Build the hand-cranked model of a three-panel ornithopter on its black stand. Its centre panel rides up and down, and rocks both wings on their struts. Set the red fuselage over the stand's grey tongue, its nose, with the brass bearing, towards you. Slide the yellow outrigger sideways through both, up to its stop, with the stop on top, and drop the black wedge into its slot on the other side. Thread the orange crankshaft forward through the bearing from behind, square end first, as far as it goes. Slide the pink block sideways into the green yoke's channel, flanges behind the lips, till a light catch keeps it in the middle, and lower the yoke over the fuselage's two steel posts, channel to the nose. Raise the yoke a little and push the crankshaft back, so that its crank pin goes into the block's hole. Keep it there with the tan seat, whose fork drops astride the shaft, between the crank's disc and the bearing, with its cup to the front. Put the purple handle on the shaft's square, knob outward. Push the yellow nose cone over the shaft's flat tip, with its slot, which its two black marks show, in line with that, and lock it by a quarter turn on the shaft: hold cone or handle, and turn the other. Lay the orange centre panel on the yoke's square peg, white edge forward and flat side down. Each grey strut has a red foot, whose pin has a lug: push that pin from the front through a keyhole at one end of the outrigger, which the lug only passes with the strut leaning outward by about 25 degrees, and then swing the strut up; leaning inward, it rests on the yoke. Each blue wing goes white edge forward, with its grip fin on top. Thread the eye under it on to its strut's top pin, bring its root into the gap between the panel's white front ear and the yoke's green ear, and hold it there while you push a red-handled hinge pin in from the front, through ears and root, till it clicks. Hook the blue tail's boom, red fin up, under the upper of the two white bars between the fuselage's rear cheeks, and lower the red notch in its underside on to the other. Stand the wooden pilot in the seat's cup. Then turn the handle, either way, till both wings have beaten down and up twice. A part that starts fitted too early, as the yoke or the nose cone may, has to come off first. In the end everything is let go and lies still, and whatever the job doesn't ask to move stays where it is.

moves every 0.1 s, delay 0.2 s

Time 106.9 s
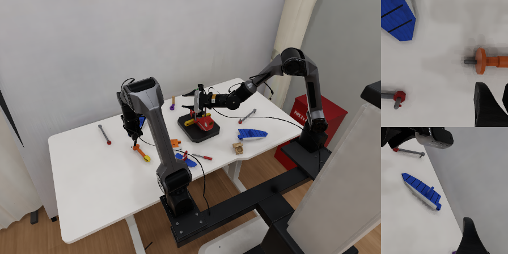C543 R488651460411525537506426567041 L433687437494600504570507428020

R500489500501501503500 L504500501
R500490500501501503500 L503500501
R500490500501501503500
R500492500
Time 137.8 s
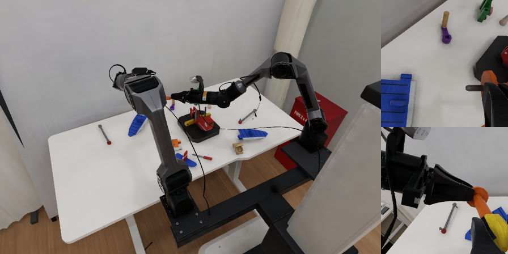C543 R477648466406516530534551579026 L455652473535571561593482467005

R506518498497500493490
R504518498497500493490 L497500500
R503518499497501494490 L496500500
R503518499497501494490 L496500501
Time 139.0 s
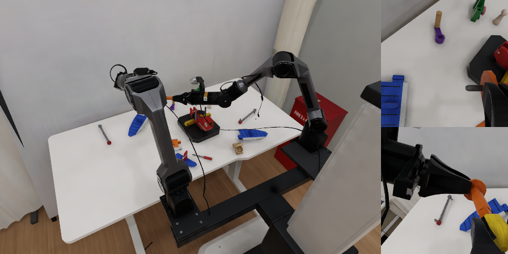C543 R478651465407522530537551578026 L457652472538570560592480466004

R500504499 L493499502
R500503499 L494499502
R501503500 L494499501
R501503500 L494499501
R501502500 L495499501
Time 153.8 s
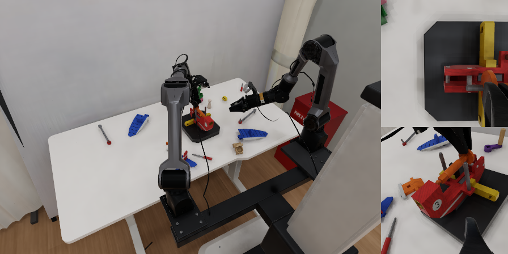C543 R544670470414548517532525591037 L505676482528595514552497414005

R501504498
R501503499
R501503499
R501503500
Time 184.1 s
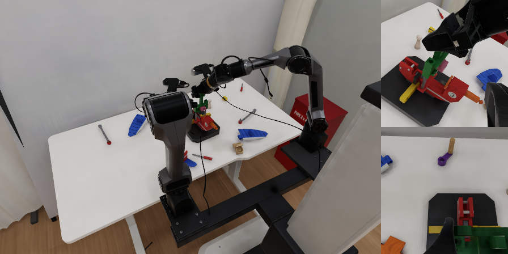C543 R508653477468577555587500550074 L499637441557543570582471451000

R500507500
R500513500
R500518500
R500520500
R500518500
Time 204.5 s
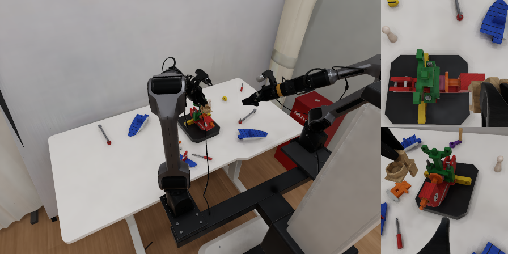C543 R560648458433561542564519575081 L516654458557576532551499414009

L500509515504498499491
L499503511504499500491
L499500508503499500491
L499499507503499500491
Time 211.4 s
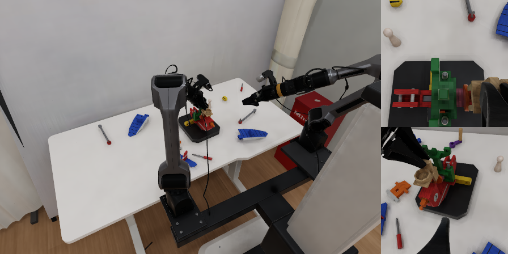C543 R560648458433561542564519575081 L517661464555576535551502414009

L502498500
L501498501
L501498501
hold
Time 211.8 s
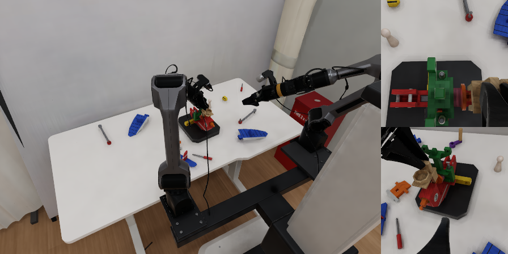C543 R560648458433561542564519575081 L517660463556576534550502414009

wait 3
L500500501500500499491
L500500500500499498491
hold
hold
L498502500
L498503500
L498503500
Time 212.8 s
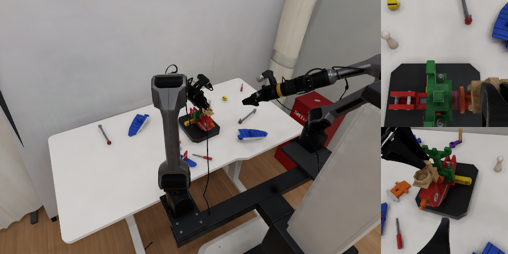C543 R560648458433561542564519575081 L518660463557575534551501414009

L498504500
L498504500
L498505501
L498505502
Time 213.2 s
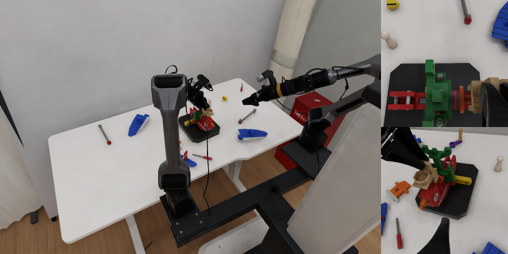C543 R560648458433561542564519575081 L518660463557574534551500414009

L498505502
L498506502
L498507503
L497508503
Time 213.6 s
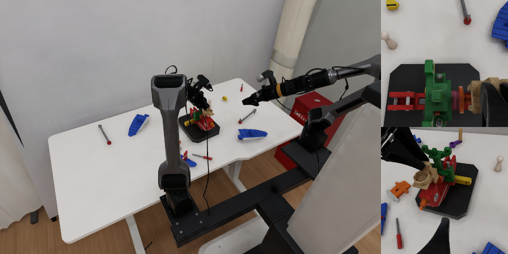C543 R560648458433561542564519575081 L518660463558574534550501414009

L497509503
L497511503
L497513503
L497512502
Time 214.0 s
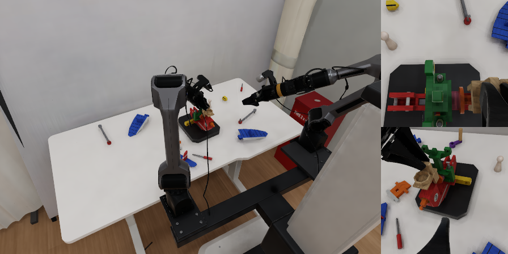C543 R560648458433561542564519575081 L518661463558574534550501414009

L497510502
L497510502
L497510502
L497510502
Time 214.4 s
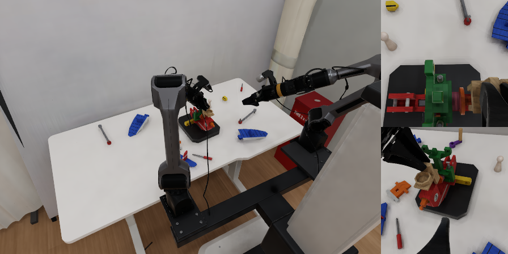C543 R560648458433561542564519575081 L518661463558573535550501413009

L498510501
L498509501
L497509501
L497508500
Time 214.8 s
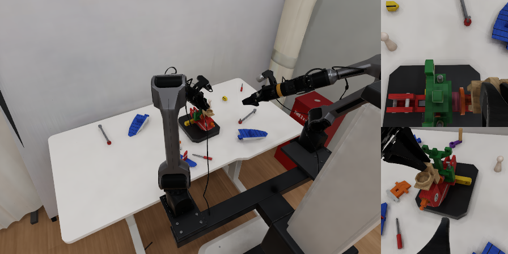C543 R560648458433561542564519575081 L518661463559573535551500414009

L497508500
L497509500
L497508500
L497509500
L497509500
L497508500
L497508500
L498504500
L498500499
L499496498
L501493498
L501490498
L501488498
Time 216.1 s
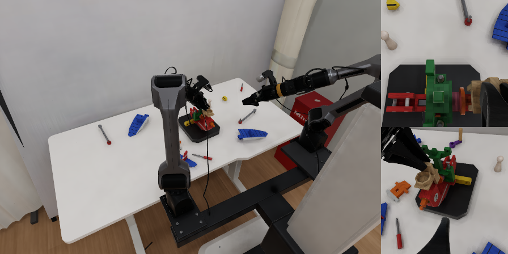C543 R560648458433561542564519575081 L518661463558574535552499414009

L501489498
L501490498
L502492499
L502493499
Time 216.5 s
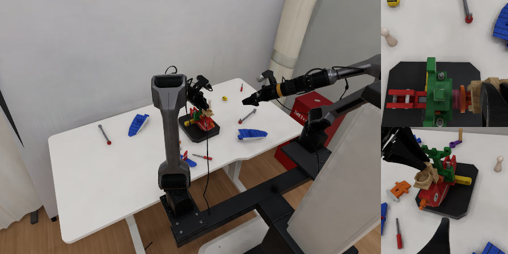C543 R560648458433561542564519575081 L517661463557575534552499415009

L502493499
L502493499
L502493499
L502493498
L502493499
L502494499
L502494499
L502495500
L501497500
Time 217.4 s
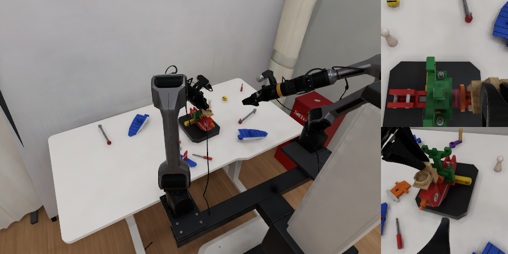C543 R560648458433561542564519575081 L517661463557575534551500414009

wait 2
L499500501
L497500501499500499491
L497501501
L498502501
L497503502
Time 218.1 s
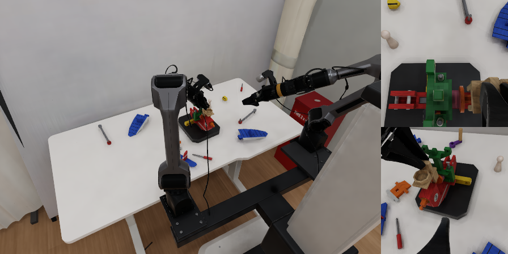C543 R560648458433561542564519575081 L518660463557575534551500414009

L497503502
L497504502
L497505502
L497505502
L497506503
L497507503
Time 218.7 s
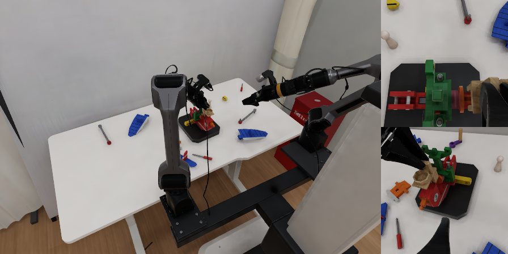C543 R560648458433561542564519575081 L518660463557575534551501414009

L496507503
L496507503
L496507503
L497510503
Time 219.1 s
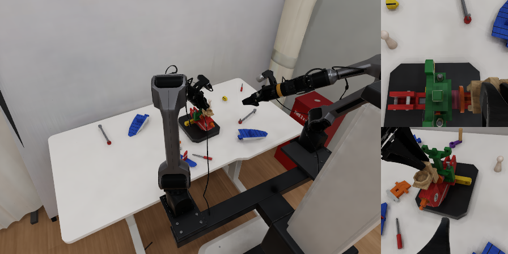C543 R560648458433561542564519575081 L518661463557575534550501414009

L497512503
L496511503
L496510503
L495510502
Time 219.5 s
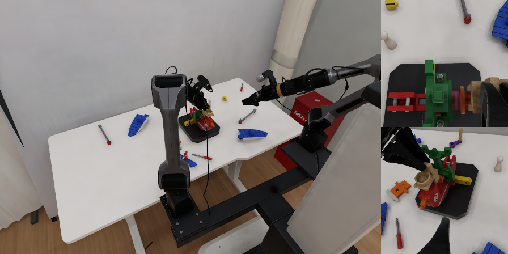C543 R560648458433561542564519575081 L518661463558574534550501413009

L496509502
L496508502
L496507502
L496506501
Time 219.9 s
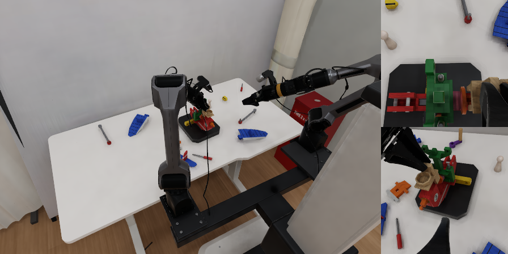C543 R560648458433561542564519575081 L518662463558574534550501413009

L497503501
hold
hold
hold
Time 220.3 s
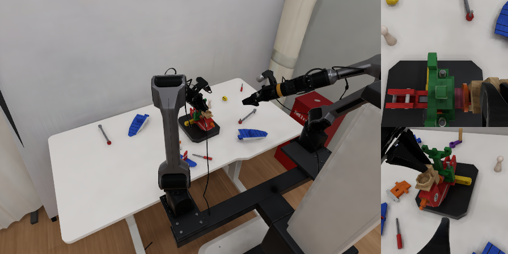C543 R560648458433561542564519575081 L517664464558574534551499414009

L500504501
L500507501
L500509501
L500509500
L500509500
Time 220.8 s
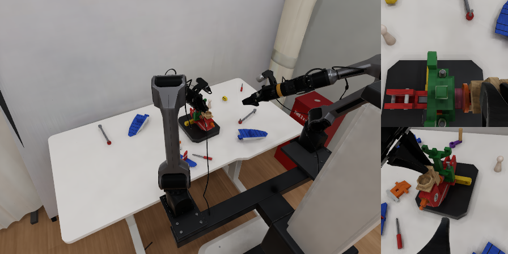C543 R560648458433561542564519575081 L517666464558574534551499414009

L499509500
L499507501
L500504500
L500502500
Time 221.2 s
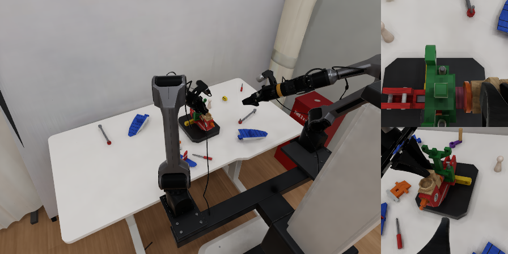C543 R560648458433561542564519575081 L517668464558574534551499414009

L500503500
L500503500
L500502500
L500502499
L500502499
L500502499
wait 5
L500501500500501500514
L500501500500501500507
hold
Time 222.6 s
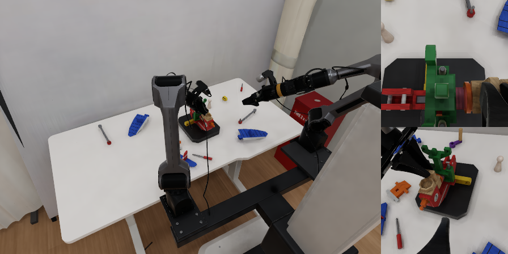C543 R560648458433561542564519575081 L517668464558574534551499414012

L500496500
L500495500
L501495500
L501495500
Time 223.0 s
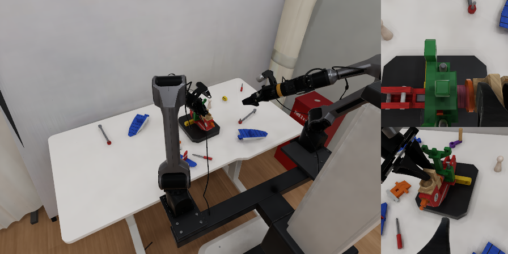C543 R560648458433561542564519575081 L517670464557575533551499414016

L501495500
L501496500
L501496500
L500496500
L500497501
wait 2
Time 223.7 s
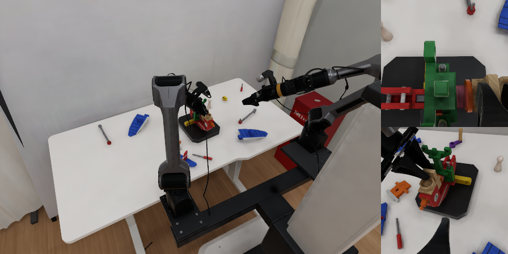C543 R560648458433561542564519575081 L517669464558574533551499414016

hold
L497496499
L495492497
L487485493
L481480489499499501500
L469479486497494504500
L457480484494489507500
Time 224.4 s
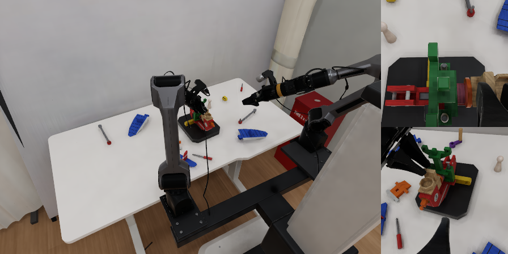C543 R560648458433561542564519575081 L514664463558574535550501414016

L445483483492483510500
L438485483491479512500
L437491487492477513528
L438497492493475513528
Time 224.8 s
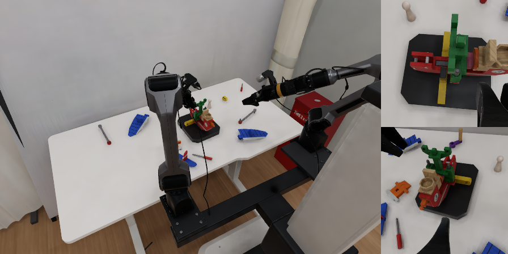C543 R560648458433561542564519575081 L497656459544581539563503423016

L442510508497474513514
L444520523500474512500
L446527537504474512500
L447534544506474511500
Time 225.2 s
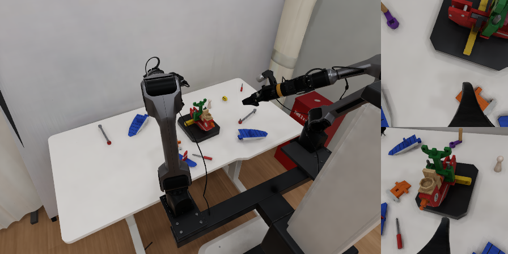C543 R560648458433561542564519575081 L478657459521588542581509442043

L451536548510475510500
L453534551513477509500
L460533556518480507500
L466532559521482504500
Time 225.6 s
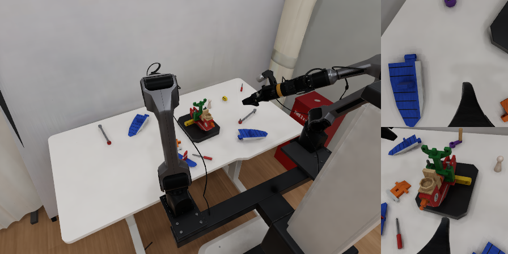C543 R560648458433561542564519575081 L462669473498586551592522466043

L480533561523484502500
L489522542516489500500
L497510524510494500500
L502501511505498500500
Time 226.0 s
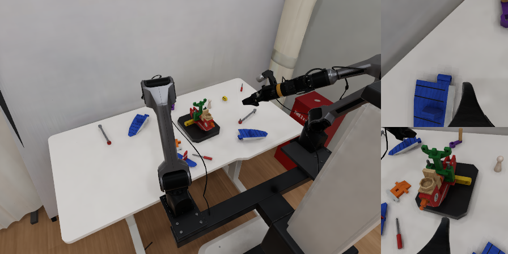C543 R560648458433561542564519575081 L453680489485574565595530488043

L502498508504499500500
L502500506
L503500505
L502501504
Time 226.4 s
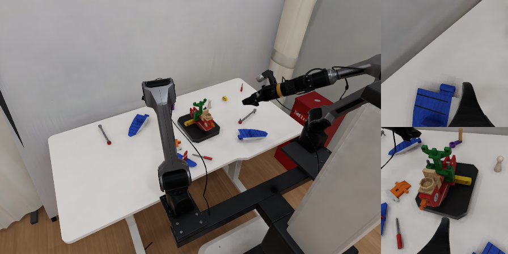C543 R560648458433561542564519575081 L453680491484573567595530490043

L501501502
L500501501
hold
hold
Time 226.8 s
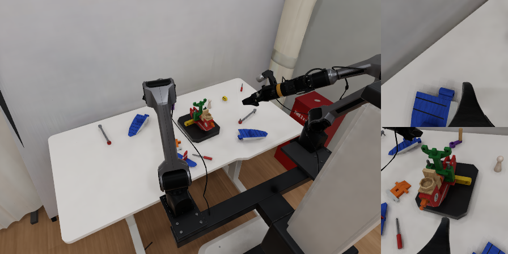C543 R560648458433561542564519575081 L453680492484572568595529492043

hold
L497505503502500500500
L494510506505499499500
L495516516511498497500
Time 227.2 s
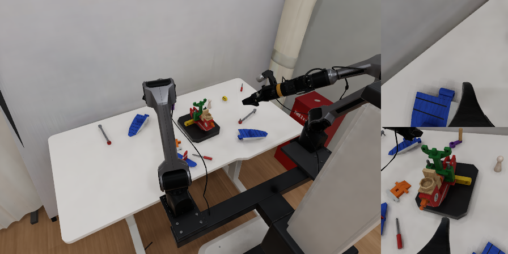C543 R560648458433561542564519575081 L453680492484571568595530492043

L496519524515498494500
L506522528518501490500
L515522529519504486500
L528523523517508481500
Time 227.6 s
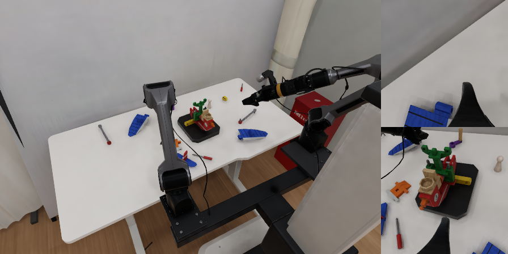C543 R560648458433561542564519575081 L453687499486562577596526497043

L537524517514511478500
L533518509509510480500
L525513503505508485500
L511505501502504491500
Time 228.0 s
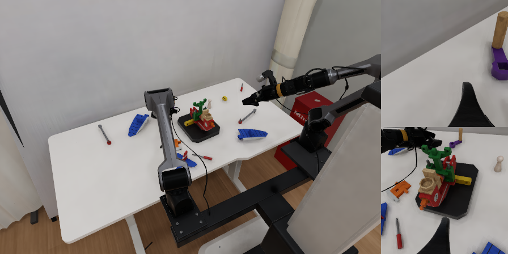C543 R560648458433561542564519575081 L465696505507550586599506489043

L502499501502502496500
L496498501
L494498500
L493499499
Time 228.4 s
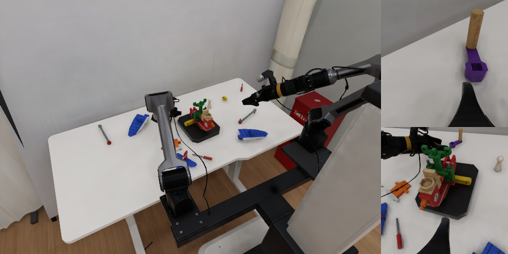C543 R560648458433561542564519575081 L470697506514547587599498485043

L493500499
L495500499
L497500499
hold
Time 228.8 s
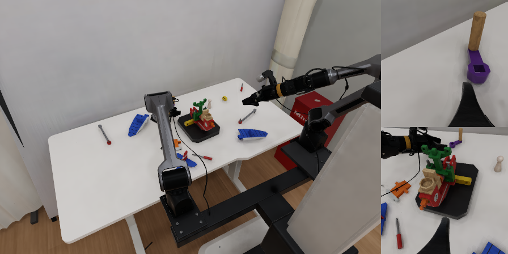C543 R560648458433561542564519575081 L468697506514547587599498485043

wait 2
L502503506
L504506512
L506510522499499500500
L508515527
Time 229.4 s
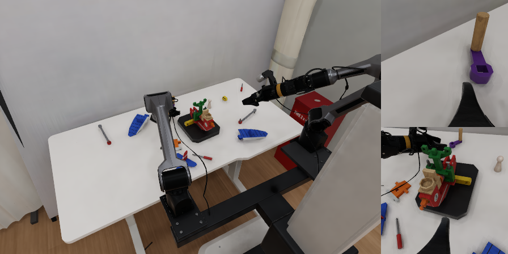C543 R560648458433561542564519575081 L468697507514546588599498486043

L509515525
L508514520
L506511512
L505507508
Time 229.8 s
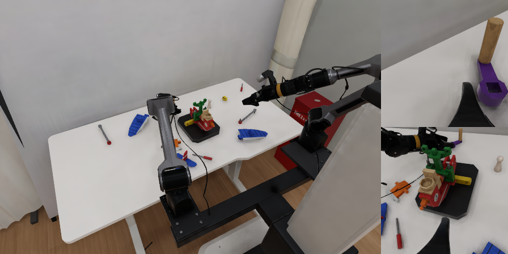C543 R560648458433561542564519575081 L469701515513546588599498486043

L504505504
L504503502
L504502501
L504502501
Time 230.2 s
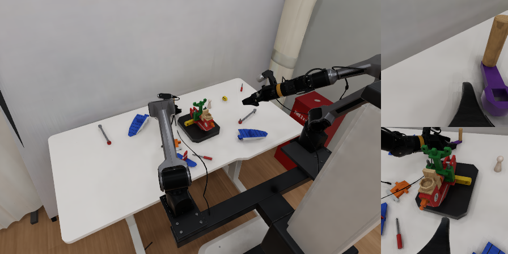C543 R560648458433561542564519575081 L469703517513546588599498487043

L504502501499500500471
L504502501499500500471
L504502501499500500485
L503502500499500500489
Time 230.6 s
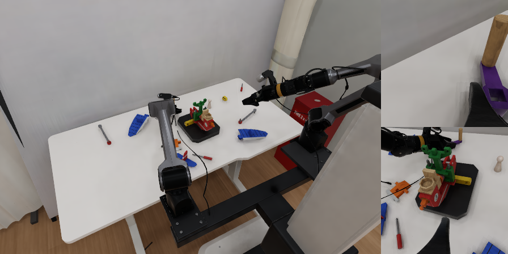C543 R560648458433561542564519575081 L469703517513546588599498487026

L501502500499500500489
L500502499499500500489
hold
hold
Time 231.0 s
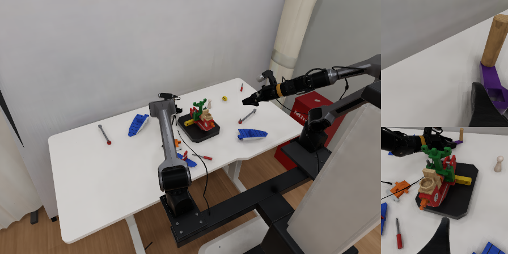C543 R560648458433561542564519575081 L470703518513547588599498487026

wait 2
L499496499
L498490499
L499476498499500503490
L500462496500500506490
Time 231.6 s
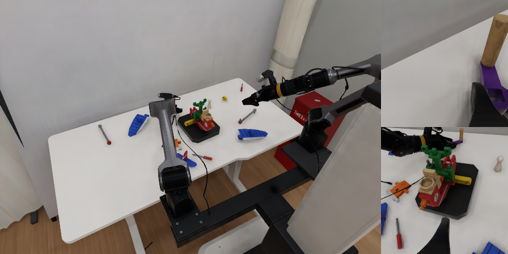C543 R560648458433561542564519575081 L470703518513547587599497487026

L499448493500503514490
L499438491501505522490
L498436485500508528490
L498439479499509531490
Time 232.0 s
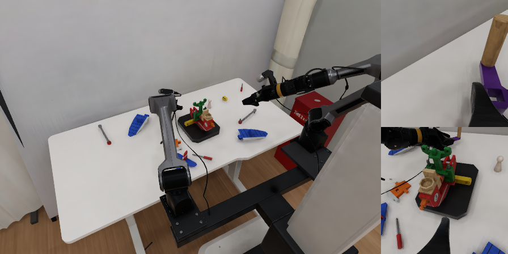C543 R560648458433561542564519575081 L470692515509552585598509484026

L498443473497510531490
L499446468496511531490
L500448463495511530490
L501450459494512531490
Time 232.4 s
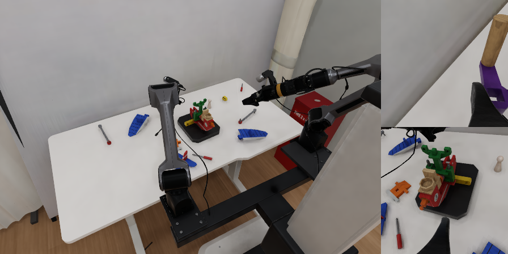C543 R560648458433561542564519575081 L469675506500557582587540472026

L501454455493513531490
L501457451492514530490
L502462447493514530490
L501474464494511519490
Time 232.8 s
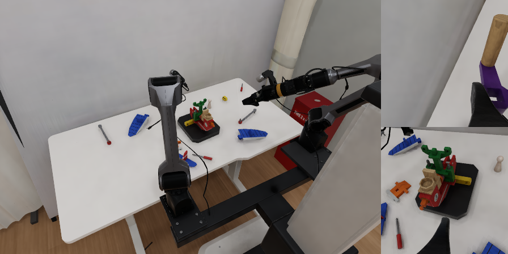C543 R560648458433561542564519575081 L470661492491563577564563457026

L501476462492512518490
L502477453490514519490
L504475439488517523490
L506479436487518524490
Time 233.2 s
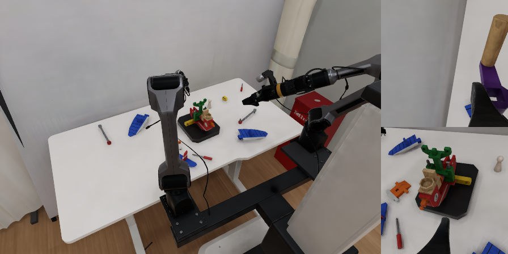C543 R560648458433561542564519575081 L470654478485567573541571443026

L506486438486517523490
L512500449481514518490
L518511460477512515490
L525518469474509513490
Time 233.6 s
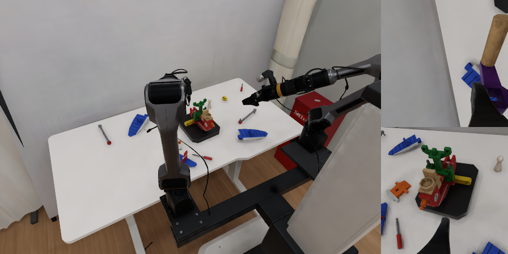C543 R560648458433561542564519575081 L472649457481575563511566425026

L528518474472506512490
L528516475472504513490
L528515473471503514490
L531513474475505514490
